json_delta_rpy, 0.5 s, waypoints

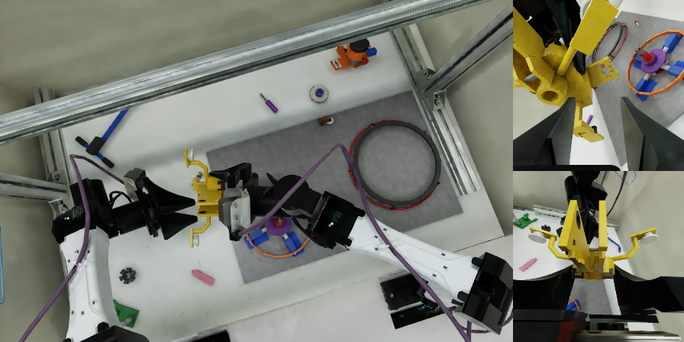R 343 124 257, 35 91 -21, 88 -24 42, 70. L 330 191 210, 11 -94 -33, -57 21 -79, 50. Camera 233 70 956, 18 -5 -98, -28 -96 0

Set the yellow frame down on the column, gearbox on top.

{"right": {"position": {"x": -4.2, "y": -16.6, "z": 12.8}, "rotation": {"roll": -6.1, "pitch": 27.7, "yaw": -10.9}, "grip": 0.34}, "left": {"position": {"x": 0.2, "y": 0.0, "z": 0.4}, "rotation": {"roll": -0.4, "pitch": 0.4, "yaw": 0.2}}}
